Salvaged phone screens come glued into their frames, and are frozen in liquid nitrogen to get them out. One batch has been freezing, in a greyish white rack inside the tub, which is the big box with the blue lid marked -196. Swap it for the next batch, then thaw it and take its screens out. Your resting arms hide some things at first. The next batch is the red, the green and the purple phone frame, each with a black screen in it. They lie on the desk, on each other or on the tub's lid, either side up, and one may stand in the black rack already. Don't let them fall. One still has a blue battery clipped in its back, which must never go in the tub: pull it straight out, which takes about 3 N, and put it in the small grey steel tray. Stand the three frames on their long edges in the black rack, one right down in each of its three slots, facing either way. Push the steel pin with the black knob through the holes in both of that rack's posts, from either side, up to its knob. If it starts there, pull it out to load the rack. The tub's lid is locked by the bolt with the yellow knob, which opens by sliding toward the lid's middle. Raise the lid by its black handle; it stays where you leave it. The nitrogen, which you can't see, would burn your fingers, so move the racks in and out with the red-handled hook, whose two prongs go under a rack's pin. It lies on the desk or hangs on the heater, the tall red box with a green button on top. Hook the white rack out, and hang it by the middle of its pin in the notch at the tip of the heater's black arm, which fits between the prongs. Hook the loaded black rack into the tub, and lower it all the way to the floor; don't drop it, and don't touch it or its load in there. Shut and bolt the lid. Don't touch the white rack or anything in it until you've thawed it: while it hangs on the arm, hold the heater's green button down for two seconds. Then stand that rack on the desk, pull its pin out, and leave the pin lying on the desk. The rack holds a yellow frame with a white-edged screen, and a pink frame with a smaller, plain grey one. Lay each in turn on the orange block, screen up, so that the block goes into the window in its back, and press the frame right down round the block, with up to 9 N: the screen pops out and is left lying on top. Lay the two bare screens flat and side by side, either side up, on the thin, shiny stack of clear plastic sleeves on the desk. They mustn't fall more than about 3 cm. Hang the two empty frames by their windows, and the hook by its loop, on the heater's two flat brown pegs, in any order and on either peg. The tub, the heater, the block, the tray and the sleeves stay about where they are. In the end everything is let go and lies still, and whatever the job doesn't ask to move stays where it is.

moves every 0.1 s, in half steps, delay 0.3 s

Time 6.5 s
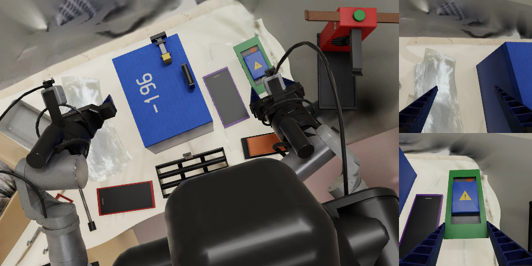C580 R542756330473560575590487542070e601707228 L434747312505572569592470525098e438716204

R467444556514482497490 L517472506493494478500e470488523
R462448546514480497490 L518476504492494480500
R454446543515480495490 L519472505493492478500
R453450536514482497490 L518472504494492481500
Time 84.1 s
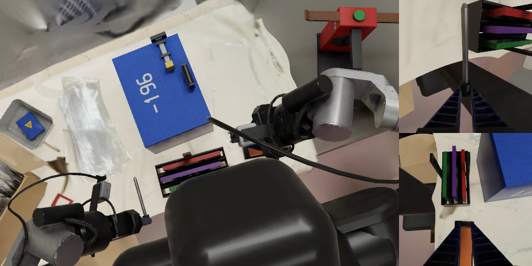C580 R526742285449585486473500596018e620664275 L470760238557581516577441526017e410686170

L549470484506500477490
L545470483506500477490
L549464482509500476490
L543470482506498479490
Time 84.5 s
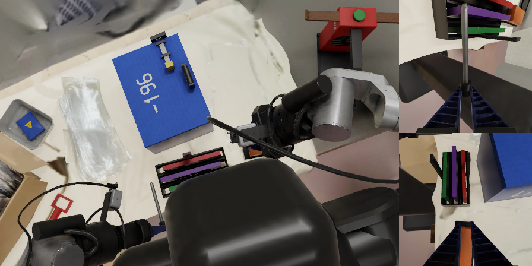C580 R526742285448584486473500596018e620664275 L480755235569570520566428521017e414685164

L525480490502498488490
L520484492502500490490
L524480492505500487490
L524482492503498486490e521502484
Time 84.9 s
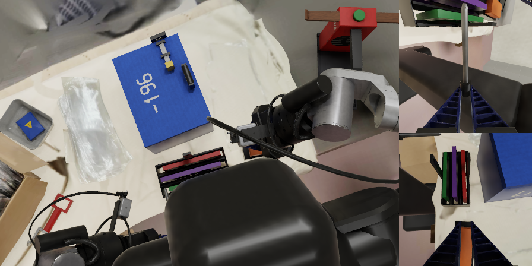C580 R526742285448584486473500596018e620664275 L489749231578558523556419517017e418683160

L517486494502498490490
L513488494503500492490
L512488496503500492490
L512488496500500494490
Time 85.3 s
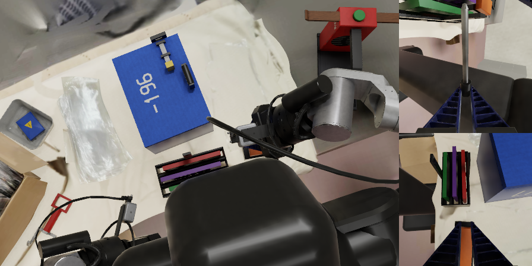C580 R526742285448584486473500596018e620664275 L493746230582552524550414514017e420683157

L512490496500500494490
L512488496501500492490
L510490497500498494490
L504494500
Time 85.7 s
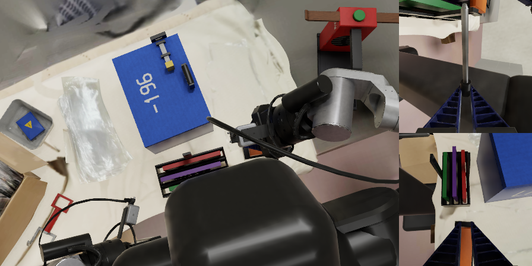C580 R526742285448584486473500596018e620664275 L495745229584549524547413513017e422683156

L504496501
L501496503
L501496503
hold
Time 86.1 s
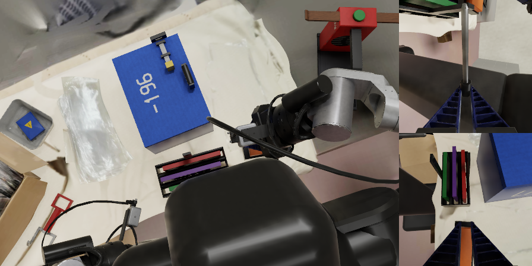C580 R526742285448584486473500596018e620664275 L497744228585546524545411513017e423683156

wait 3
L518506504
L531514507501502498490
L531518507
L516512504
L514510503
L515514506
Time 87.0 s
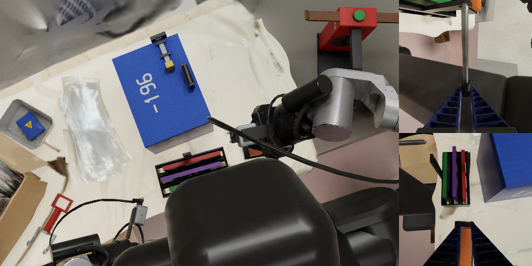C580 R526742285448584486473500596018e620664275 L501745229586545524543411512017e424686156

L515512506
L512510502
L510510502
L509510503
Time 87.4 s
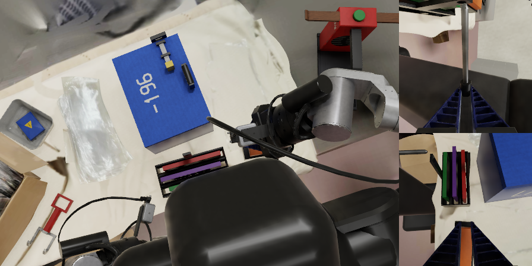C580 R526742285448584486473500596018e620664275 L504746230586545524543411512017e426689157

L509510503
L508508503
L504506501
L500504500
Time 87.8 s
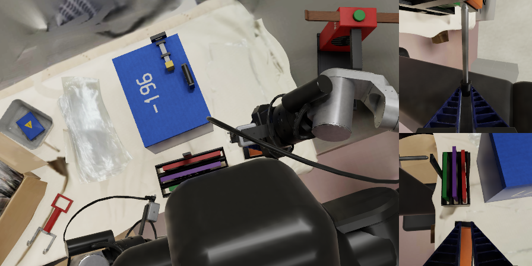C580 R526742285448584486473500596018e620664275 L507748230586545524543411512017e427691158

L500504500
L499504502
L497504501
L498504499
L498504499
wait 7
L499502502
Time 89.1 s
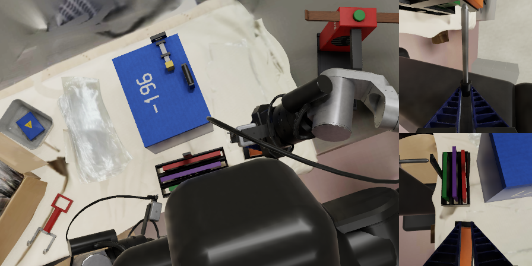C580 R526742285448584486473500596018e620664275 L508749230586545524544411512017e428692158

L499504502
L497504508
L497500514
L497498514
L497498514
L498496510
L498496512
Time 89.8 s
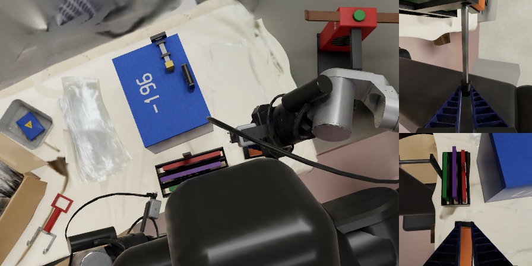C580 R526742285448584486473500596018e620664275 L507750232586546524544411512017e428693160

L497498514
L498498512
L500498506
hold
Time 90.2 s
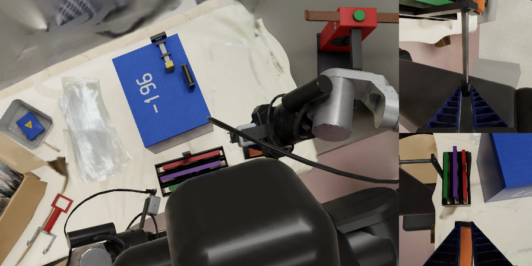C580 R526742285448584486473500596018e620664275 L506750234586546524545411511017e427694161

hold
hold
hold
L497494508496502499490
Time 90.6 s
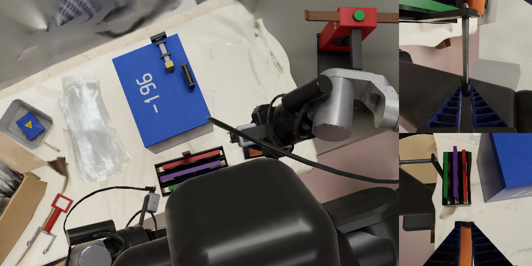C580 R526742285448584486473500596018e620664275 L506750235585546524545411511017e427695162

L496492516
L490494533
L489496541
L488498543
L491498535
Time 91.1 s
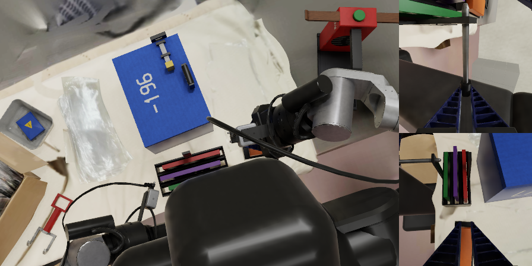C580 R526742285448584486473500596018e620664275 L505749238586546523544411513017e426697165

L493498530
L498496516
L500496513
L497496514
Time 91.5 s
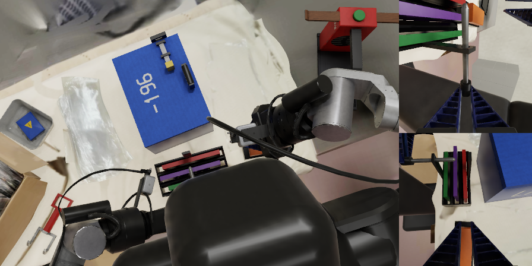C580 R526742285448584486473500596018e620664275 L503749245586546523544411513017e424700171

L497496514
L498498512
L500498513
L499496515
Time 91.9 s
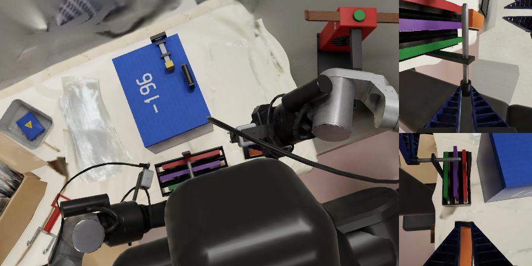C580 R526742285448584486473500596018e620664275 L502749248586546523544411513017e424701174

L498496512
L500496506
hold
hold
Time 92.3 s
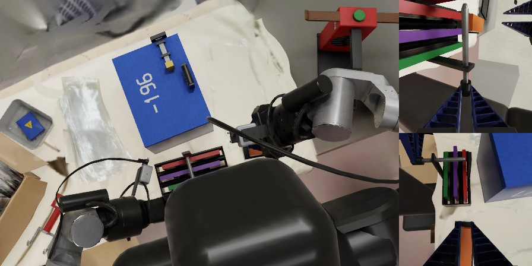C580 R526742285448584486473500596018e620664275 L501749251586546523544411513017e423702176

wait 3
L500498506
L497498514
L496500518
L496500516
L497500514
